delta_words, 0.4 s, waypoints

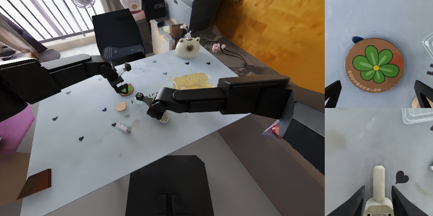R -54 467 239, -32 94 13, 37 0 93, 36. L -246 458 408, 13 98 12, 60 2 -80, 99. Base. Camera 502, -2 87 50, 100 2 0

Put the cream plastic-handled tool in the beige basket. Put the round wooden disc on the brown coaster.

R down 12 tipaway 0 open 1 L left 10 up 20 near 50 tipaway 3 ccw 4 tipright 3 open 1 B500500501
